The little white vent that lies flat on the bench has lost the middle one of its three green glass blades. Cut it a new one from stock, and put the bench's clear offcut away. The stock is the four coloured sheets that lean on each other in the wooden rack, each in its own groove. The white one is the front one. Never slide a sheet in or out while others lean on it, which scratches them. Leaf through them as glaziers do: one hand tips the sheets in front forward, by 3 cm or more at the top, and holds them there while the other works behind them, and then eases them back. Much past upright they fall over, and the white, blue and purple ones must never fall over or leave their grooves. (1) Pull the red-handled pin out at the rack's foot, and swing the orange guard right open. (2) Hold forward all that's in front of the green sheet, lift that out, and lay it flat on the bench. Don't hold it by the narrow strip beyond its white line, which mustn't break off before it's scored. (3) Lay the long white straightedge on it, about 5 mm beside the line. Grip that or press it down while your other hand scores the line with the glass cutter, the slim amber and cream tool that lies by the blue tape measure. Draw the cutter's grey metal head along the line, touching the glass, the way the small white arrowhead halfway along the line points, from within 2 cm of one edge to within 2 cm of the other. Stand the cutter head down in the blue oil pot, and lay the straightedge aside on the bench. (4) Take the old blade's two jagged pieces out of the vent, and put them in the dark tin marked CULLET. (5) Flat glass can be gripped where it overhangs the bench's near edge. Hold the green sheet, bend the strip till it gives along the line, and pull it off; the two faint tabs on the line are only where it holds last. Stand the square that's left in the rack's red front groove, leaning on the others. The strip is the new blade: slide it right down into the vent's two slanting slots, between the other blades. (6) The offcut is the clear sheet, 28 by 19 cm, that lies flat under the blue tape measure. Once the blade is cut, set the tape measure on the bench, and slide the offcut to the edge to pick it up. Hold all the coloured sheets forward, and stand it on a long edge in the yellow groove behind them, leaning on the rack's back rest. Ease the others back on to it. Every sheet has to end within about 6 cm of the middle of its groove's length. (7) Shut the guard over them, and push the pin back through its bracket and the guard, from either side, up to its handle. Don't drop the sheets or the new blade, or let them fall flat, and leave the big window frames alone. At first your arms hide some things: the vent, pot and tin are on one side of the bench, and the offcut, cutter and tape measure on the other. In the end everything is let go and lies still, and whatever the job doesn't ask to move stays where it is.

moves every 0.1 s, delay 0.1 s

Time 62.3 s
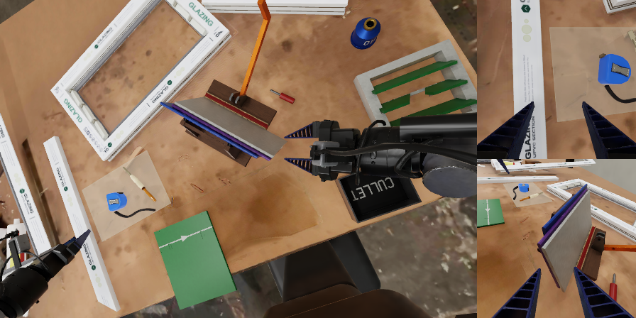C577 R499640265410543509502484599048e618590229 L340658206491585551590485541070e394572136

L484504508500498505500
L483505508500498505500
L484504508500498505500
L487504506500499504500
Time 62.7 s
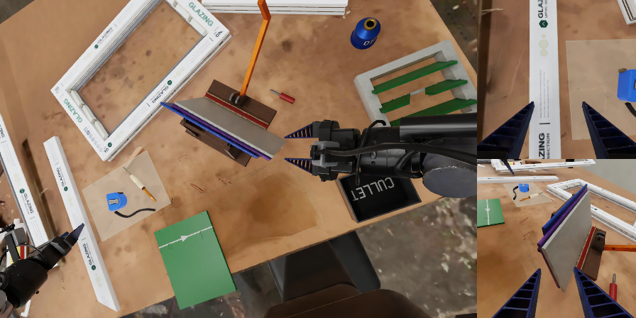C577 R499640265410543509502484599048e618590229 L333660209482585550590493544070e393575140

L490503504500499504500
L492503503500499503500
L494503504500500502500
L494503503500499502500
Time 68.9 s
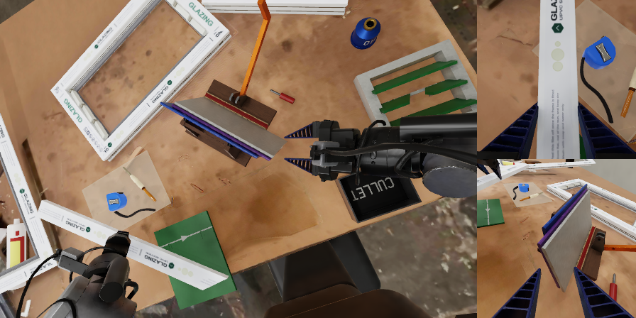C577 R499640265410543509502484599048e618590229 L382654202446583514525501597053e394569138

L519500498501491501490
L524501493500485501490
L533505493501483499490e502530531
L531504495501483500490e489491552
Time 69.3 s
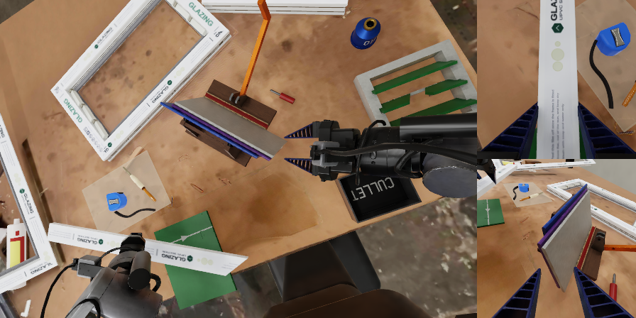C577 R499640265410543509502484599048e618590229 L393656199444583503505500600053e395584144

L530504493499484501490
L525501493500483503490
L512499497500491502490
L510502498500493501490
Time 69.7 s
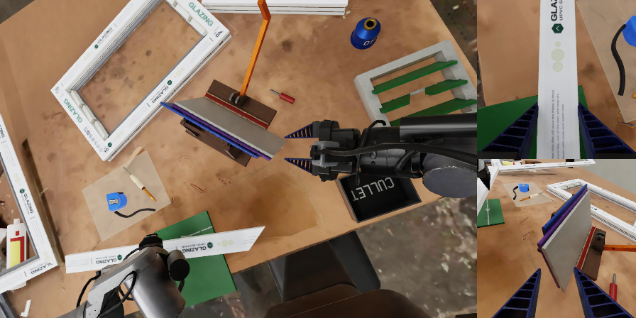C577 R499640265410543509502484599048e618590229 L405658195446583490481500598053e392580165

L513506494500489501490e504499525
L513506496499492501490
L506507498500494501490
L503509497500495501490
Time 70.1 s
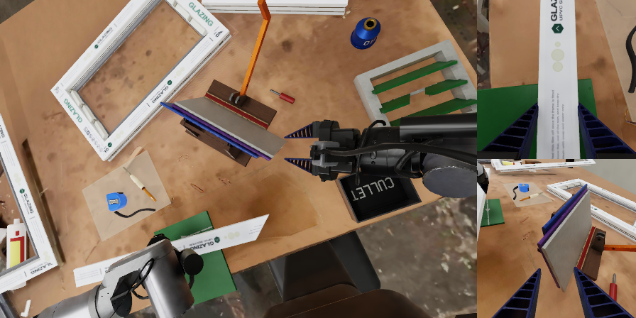C577 R499640265410543509502484599048e618590229 L411660194447583483469500595053e393580174

L502509496500496501490e502496511
L502507497e501491513
L500504499500498501490
L501505499
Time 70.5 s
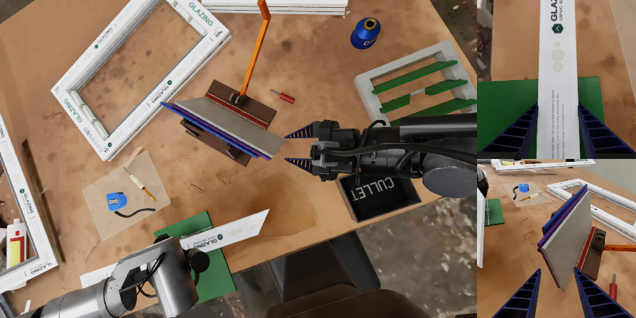C577 R499640265410543509502484599048e618590229 L412664192448583480464500593053e394579177

L501506499500497500490
L501506498e502493511
L500502499e501491511
L498499501
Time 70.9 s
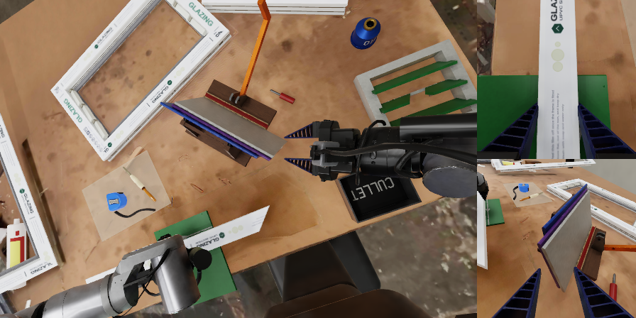C577 R499640265410543509502484599048e618590229 L413666191449583478461500592053e394579179

L498499501
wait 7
L499503499
L498506498
L499508498
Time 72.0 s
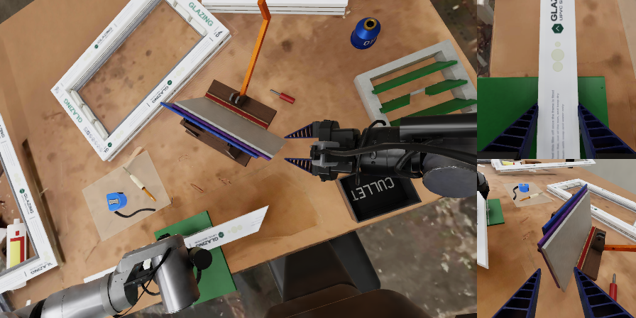C577 R499640265410543509502484599048e618590229 L412666192448583478461499592053e395578181

L500506498e502494511
L501506499e503492514
L500505501
L501504501
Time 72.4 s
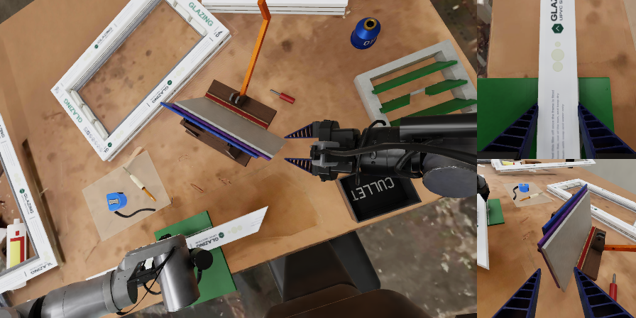C577 R499640265410543509502484599048e618590229 L412669191448583478461500592053e395576183

L501502501500500500522
L501502500500500500522
L501501500500500500519
hold
